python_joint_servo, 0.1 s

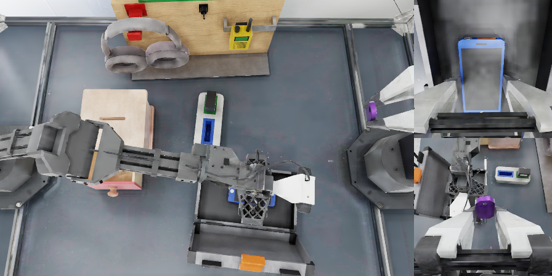R joints 0 -51 24 -2 72 2, 2 -248 377, 0 71 -71, 100 0 1, 22. L joints -6 52 -42 3 72 -1, -64 -123 23, -1 -13 -99, -99 12 0, 52. Camera -163 -9 792, 30 -1 -96, 0 -100 1
right.servo_j([0.001, -0.893, 0.412, -0.035, 1.249, 0.040])
right.gripper.move(0.022)
left.servo_j([-0.113, 0.915, -0.726, 0.046, 1.249, -0.014])
left.gripper.move(0.052)

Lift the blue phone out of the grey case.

right.servo_j([0.001, -0.892, 0.411, -0.035, 1.249, 0.043])
right.gripper.move(0.006)
left.servo_j([-0.113, 0.908, -0.725, 0.046, 1.253, -0.014])
left.gripper.move(0.036)
